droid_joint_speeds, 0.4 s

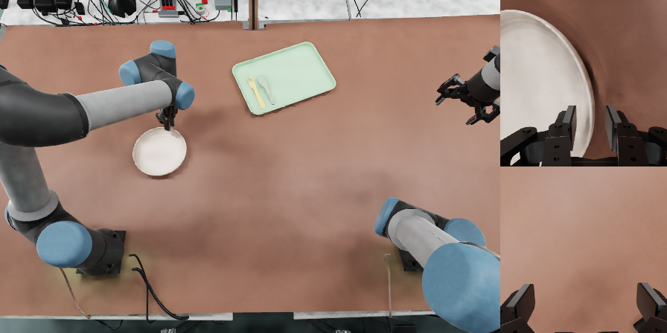R joints -205 -118 116 -90 -89 17, 334 -529 317, 4 1 -100, -66 -75 -3, 85. L joints -214 -62 101 -104 -97 -104, 463 338 45, -42 13 -90, 85 -29 -44, 26. Camera -102 21 1029, 37 1 -93, -1 -100 -2

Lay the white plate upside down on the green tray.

[0.00, 0.00, 0.00, 0.00, 0.00, 0.00, 0.00, 0.00, 0.01, 0.02, -0.03, 0.00, 0.00, 0.70]
